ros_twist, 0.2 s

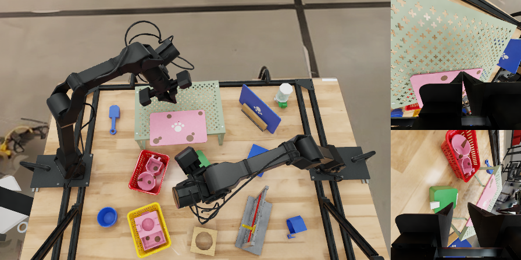R -39 26 151, 54 32 -78, 61 49 63, 27. L 203 83 179, -13 -38 -92, 21 -91 35, 0. Camera -308 7 1020, 43 0 -90, -2 -100 -2

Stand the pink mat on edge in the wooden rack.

right_twist: {linear: {x: 0.131, y: 0.016, z: -0.016}, angular: {x: 0.38, y: -0.64, z: -0.49}}
right_gripper: {position: 0.028}
left_twist: {linear: {x: 0.000, y: 0.000, z: 0.000}, angular: {x: 0.00, y: 0.00, z: 0.00}}
left_gripper: {position: 0.000}
